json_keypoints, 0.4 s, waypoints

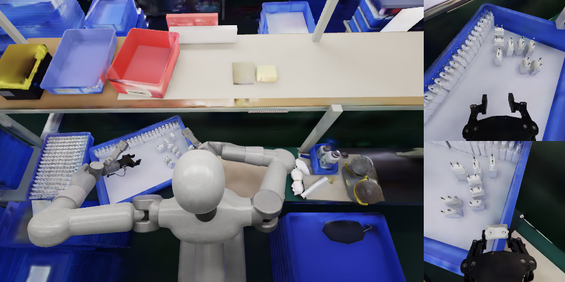R 396 98 137, 41 40 -82, 69 -72 -1, 36. L 345 416 154, 57 -41 -71, -58 -81 0, 42. Camera -155 -43 1313, 46 2 -89, 0 -100 -2
{"right": {"points": [347.1, 50.7, 235.2, 377.2, 118.6, 136.9, 415.6, 78.1, 136.6]}, "left": {"points": [275.9, 465.2, 238.7, 326.7, 390.6, 153.8, 362.5, 440.8, 153.5]}}

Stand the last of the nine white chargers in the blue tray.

{"right": {"points": [323.4, 114.3, 184.9, 358.4, 174.7, 86.7, 374.4, 161.9, 86.7]}, "left": {"points": [275.3, 465.2, 238.3, 326.0, 390.6, 153.3, 362.0, 441.1, 153.1]}}
